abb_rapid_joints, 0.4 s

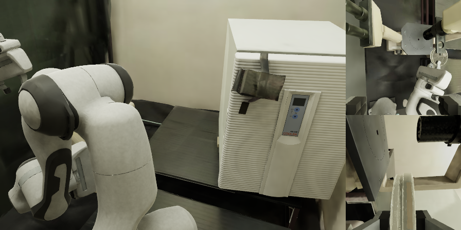R joints 48 16 24 -140 -83 79 111, 323 27 234, 87 -50 2, -1 1 100, 23. L joints -2 -46 13 -137 -11 90 52, 302 301 483, 0 -35 -94, 0 -94 35, 78. Camera -312 -458 847, 82 29 -49, 33 -94 0
T_ROB_R: MoveAbsJ [48.4,16.1,23.8,-140.2,-82.8,78.6,110.7], vmax, fine, tool0;
T_ROB_R: g_MoveTo 23.2;
T_ROB_L: MoveAbsJ [-2.0,-45.5,13.2,-137.4,-10.7,90.1,52.4], vmax, fine, tool0;
T_ROB_L: g_MoveTo 77.9;

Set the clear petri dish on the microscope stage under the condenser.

T_ROB_R: MoveAbsJ [48.0,11.4,24.2,-147.6,-100.0,89.0,112.6], vmax, fine, tool0;
T_ROB_R: g_MoveTo 18.4;
T_ROB_L: g_MoveTo 78.0;
